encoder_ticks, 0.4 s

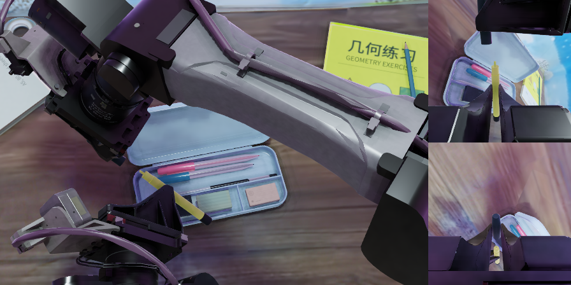R joints 54 124 113 -56 -13 -5, 257 99 111, 4 44 -90, 88 -44 -17, 13. L joints -80 92 34 3 -72 -108, 205 32 81, 97 0 -25, 20 -58 79, 8. Camera 1 11 699, 41 -7 -91, -4 -100 6
2658,3464,3337,1412,1902,1988,13,1139,3097,2436,2084,1224,815,8

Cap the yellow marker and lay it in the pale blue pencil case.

2655,3414,3269,1438,1899,1986,0,1141,3096,2437,2085,1224,812,0
